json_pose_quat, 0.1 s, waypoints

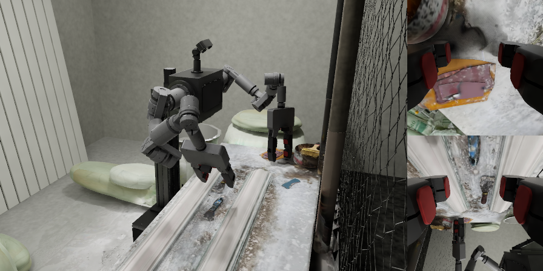R 413 -464 121, -2 62 -78, -100 -3 0, 106. L 546 127 25, 8 -14 -99, -53 -84 8, 106. Base. Head 8 52. Camera 978 -1777 853, -41 85 -34, 90 44 0
{"right": {"position": [0.413, -0.464, 0.121], "rotation": [0.227, -0.678, 0.658, 0.237], "gripper": 0.106}, "left": {"position": [0.546, 0.127, 0.025], "rotation": [0.057, 0.958, -0.274, 0.061], "gripper": 0.106}, "base": [0.000, 0.000, 0.000], "head": [0.139, 0.906]}

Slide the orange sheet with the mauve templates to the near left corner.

{"right": {"position": [0.412, -0.464, 0.120], "rotation": [0.232, -0.674, 0.660, 0.238]}, "left": {"position": [0.547, 0.128, 0.024], "rotation": [0.059, 0.956, -0.281, 0.063]}, "head": [0.138, 0.905]}
